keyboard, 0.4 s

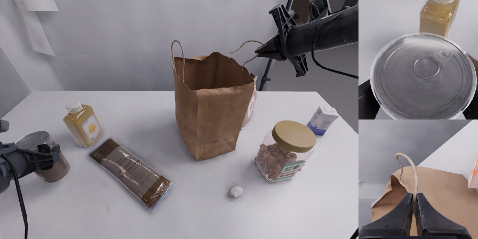R 207 174 443, -45 52 73, 57 79 -22, 4. L -349 339 262, -11 57 81, 99 -1 14, 72. Camera 479, -1 67 74, 100 2 0

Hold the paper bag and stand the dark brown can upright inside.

R> x4 L> r1 x40
